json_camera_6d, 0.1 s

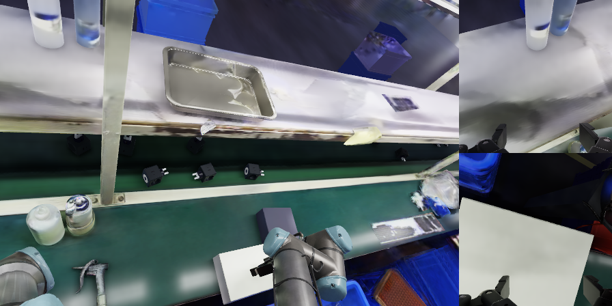R 98 389 885, -69 49 53, -59 5 -81, 87. L -464 -186 425, -27 14 95, 93 28 23, 88. Camera 949, 38 -56 -74
{"right": {"position": [0.098, 0.389, 0.885], "rotation": [0.420, 0.871, -0.255, -0.588, 0.048, -0.808], "gripper": 0.087}, "left": {"position": [-0.464, -0.186, 0.425], "rotation": [0.239, -0.949, 0.206, 0.932, 0.284, 0.227], "gripper": 0.088}}

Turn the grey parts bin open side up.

{"right": {"position": [0.204, 0.442, 0.892], "rotation": [0.063, 0.898, -0.436, -0.459, -0.362, -0.811], "gripper": 0.088}, "left": {"position": [-0.464, -0.186, 0.425], "rotation": [0.239, -0.949, 0.206, 0.932, 0.284, 0.227], "gripper": 0.088}}
